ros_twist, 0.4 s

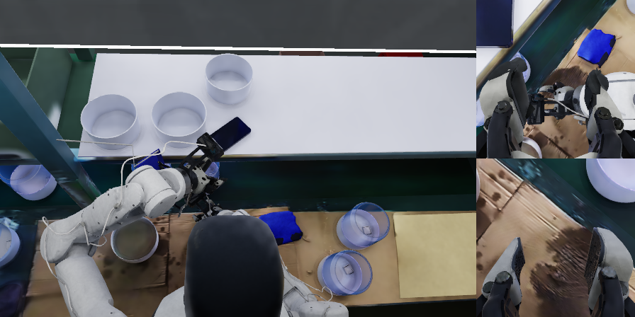R 420 47 157, 50 46 -74, 65 -76 -2, 60. L 412 -1 491, 48 -61 -63, -78 -62 1, 52. Camera -7 26 1354, 47 -9 -88, -6 -100 7

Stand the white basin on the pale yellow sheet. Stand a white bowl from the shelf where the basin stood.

right_twist: {linear: {x: -0.010, y: 0.105, z: -0.004}, angular: {x: -0.02, y: 0.04, z: 0.17}}
right_gripper: {position: 0.051}
left_twist: {linear: {x: 0.082, y: 0.006, z: 0.114}, angular: {x: 0.14, y: 0.12, z: 0.34}}
left_gripper: {position: 0.051}
